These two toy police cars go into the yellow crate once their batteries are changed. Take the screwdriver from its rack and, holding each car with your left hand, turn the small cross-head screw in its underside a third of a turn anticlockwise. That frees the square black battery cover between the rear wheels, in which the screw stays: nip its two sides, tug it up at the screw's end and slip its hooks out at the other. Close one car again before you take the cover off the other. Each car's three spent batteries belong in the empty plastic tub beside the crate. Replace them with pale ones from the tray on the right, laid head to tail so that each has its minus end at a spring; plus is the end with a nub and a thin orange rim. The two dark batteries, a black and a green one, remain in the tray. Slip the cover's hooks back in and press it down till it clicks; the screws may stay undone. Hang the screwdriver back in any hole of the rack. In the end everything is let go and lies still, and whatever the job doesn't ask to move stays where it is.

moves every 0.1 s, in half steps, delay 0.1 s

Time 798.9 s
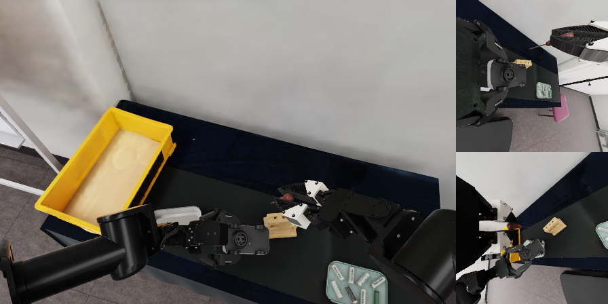C558 R532691342457574552434514426021e606599232 L511719321572567516499525403076e400637267

R519528517475540496490e457522547
R505526496476530498490e461520539
R495520485480520499490e470516528
R493514486487510500490e481510517
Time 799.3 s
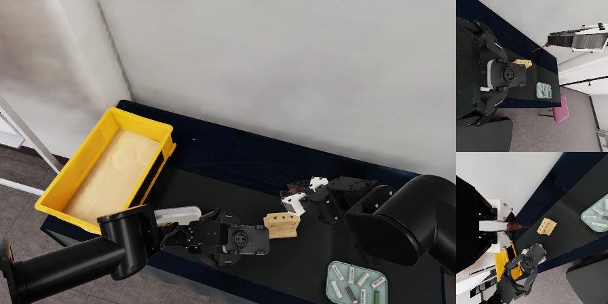C558 R537696345473583549416505445021e598603241 L511719321572567516499525403076e400637267

R493508492494504500490e492506507
R499504498
R497504497
R497504497
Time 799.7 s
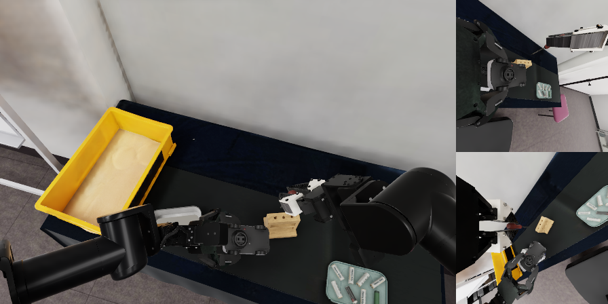C558 R537697344475585547415503448021e596604243 L511719321572567516499525403076e400637267

R497504497
hold
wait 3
R503504503500504500490e498502501
R510518516496516501490e487506511
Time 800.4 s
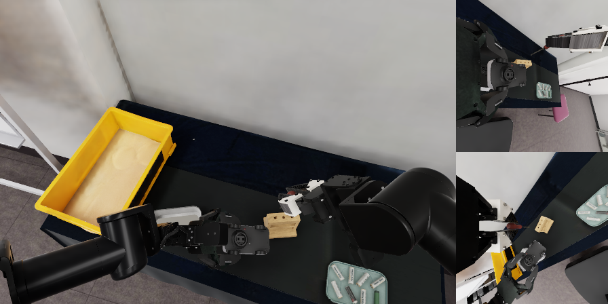C558 R536697344475585546414503448021e595604243 L511719321572567516499525403076e400637267

R520536531492530503490e469510526
R530552536490544501490e455514535
R542562529486552496490e446516538
R551566518483552493490e441516538
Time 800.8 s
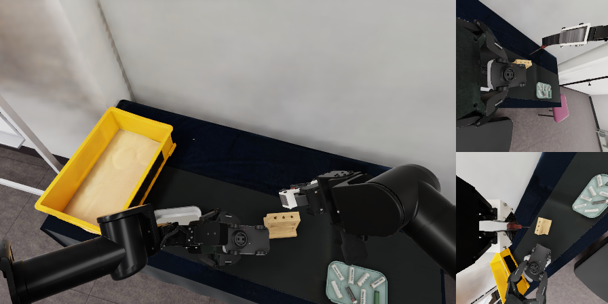C558 R541704349486588546404500471021e590606247 L511719321572567516499525403076e400637267

R549558506483548493490e444514533
R544546497485540495490e454512525
R528530494490526495490e469508515
R514514497495510498490e486504507
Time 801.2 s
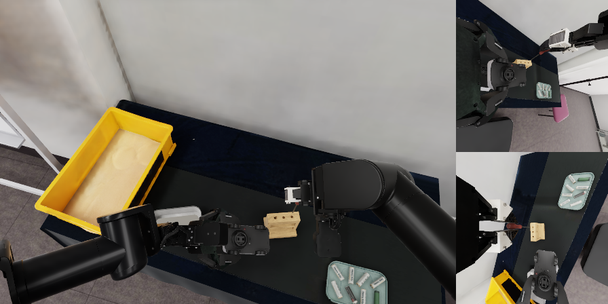C558 R550714350502592538400502501021e581608253 L511719321572567516499525403076e400637267

R503504501
hold
hold
hold
